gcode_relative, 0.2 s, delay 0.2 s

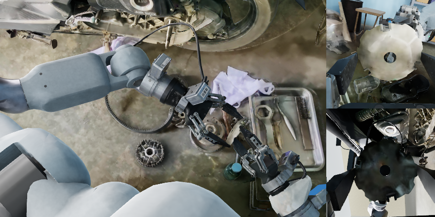R 353 78 448, 19 98 9, -3 10 -99, 81. L 352 80 447, 19 -98 -10, -96 -21 20, 81. Camera 74 48 1208, 25 24 -94, 69 -73 0

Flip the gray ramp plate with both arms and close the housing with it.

T1 G91 G1 X-10.2 Y8.2 Z-13.1 A7.2 B1.9 C-0.7 S39.3
T2 G91 G1 X-10.2 Y7.8 Z-12.3 A7.5 B1.8 C-0.7 S40.0
